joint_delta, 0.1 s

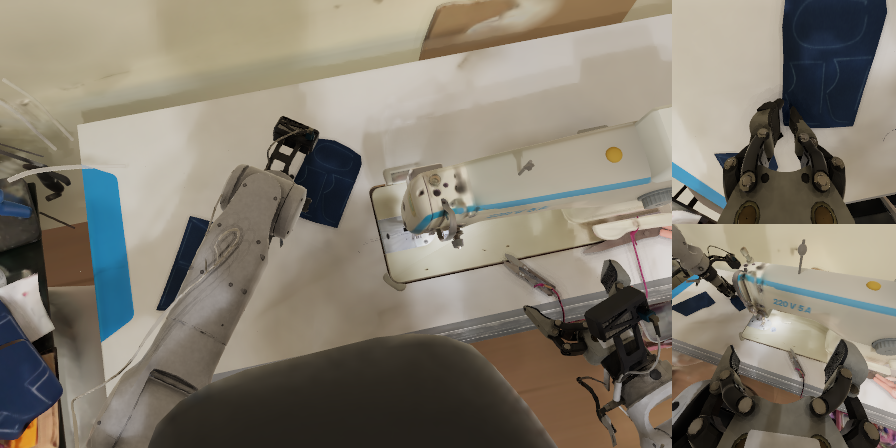R joints -144 -83 129 -132 -65 -39 1, 247 -344 211, 91 27 -30, 29 -96 3, 121. L joints 45 -97 -50 -52 75 1 -63, 511 2 18, 32 -13 -94, -55 -83 -7, 7. Camera 181 -13 1035, 25 -5 -97, -21 -98 0

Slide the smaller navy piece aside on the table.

L482538504506518482512493
